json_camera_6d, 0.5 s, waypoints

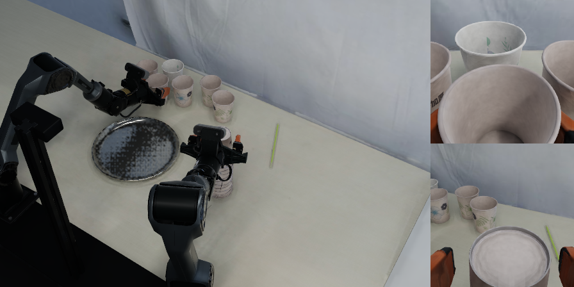R 12 -14 1408, 22 -50 84, 97 16 -16, 84. L -183 -180 1763, 57 -31 76, 80 43 -42, 67. Camera 1215, 0 -69 -72
{"right": {"position": [0.012, -0.014, 1.408], "rotation": [0.052, -0.851, -0.523, 0.974, 0.160, -0.164], "gripper": 0.084}, "left": {"position": [-0.183, -0.180, 1.763], "rotation": [0.200, -0.848, -0.490, 0.799, 0.431, -0.420], "gripper": 0.067}}

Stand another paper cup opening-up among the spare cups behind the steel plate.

{"right": {"position": [0.015, -0.023, 1.408], "rotation": [0.051, -0.840, -0.541, 0.973, 0.163, -0.161], "gripper": 0.049}, "left": {"position": [-0.183, -0.178, 1.764], "rotation": [0.201, -0.841, -0.502, 0.794, 0.440, -0.420], "gripper": 0.080}}
